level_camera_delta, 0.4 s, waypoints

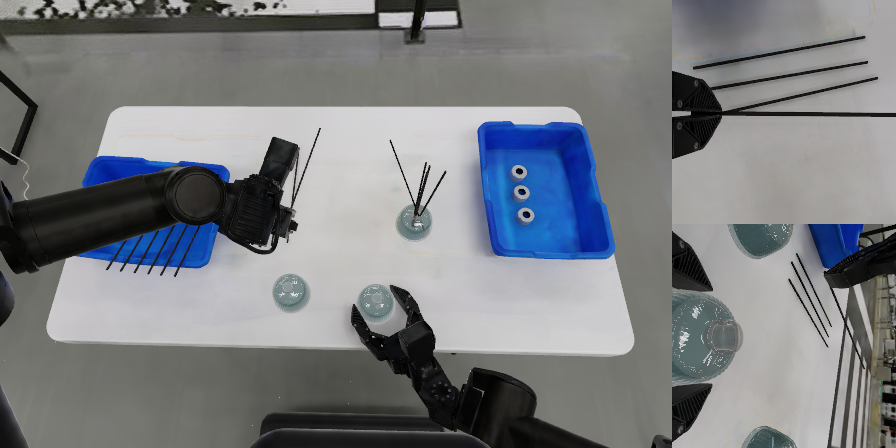R 47 834 192, -41 42 81, 89 0 46, 80. L -133 773 329, 3 95 31, 95 7 -30, 3. Camera 856, -3 92 39, 100 3 0

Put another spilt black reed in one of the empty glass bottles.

R500503498499500500479 L453476537536554522497
